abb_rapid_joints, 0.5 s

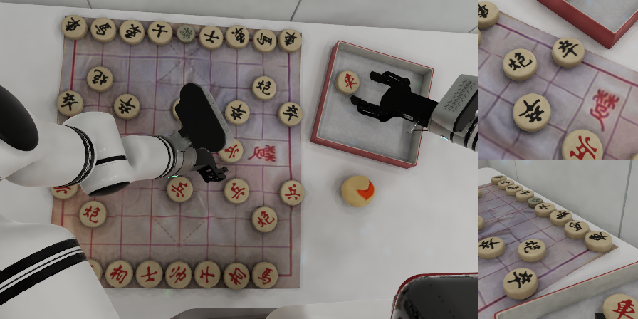R joints 35 86 -160 -54 18 -25 43, 432 -135 40, 52 63 -57, 77 -64 0, 57. L joints -67 -69 22 -91 102 12 -9, 304 159 41, 18 -39 -90, -91 -42 0, 57. Camera 153 209 870, 17 -11 -98, -1 -99 11
T_ROB_R: MoveAbsJ [35.0,85.6,-159.8,-54.2,18.3,-24.7,42.6], vmax, fine, tool0;
T_ROB_R: g_MoveTo 56.8;
T_ROB_L: MoveAbsJ [-66.9,-69.3,22.2,-91.2,102.1,12.3,-8.8], vmax, fine, tool0;
T_ROB_L: g_MoveTo 57.1;

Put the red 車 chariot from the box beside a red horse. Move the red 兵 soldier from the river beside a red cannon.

T_ROB_R: MoveAbsJ [39.5,90.8,-160.8,-47.6,18.7,-24.5,44.8], vmax, fine, tool0;
T_ROB_R: g_MoveTo 57.5;
T_ROB_L: MoveAbsJ [-68.9,-73.8,19.5,-88.3,99.6,9.0,-9.4], vmax, fine, tool0;
T_ROB_L: g_MoveTo 57.9;
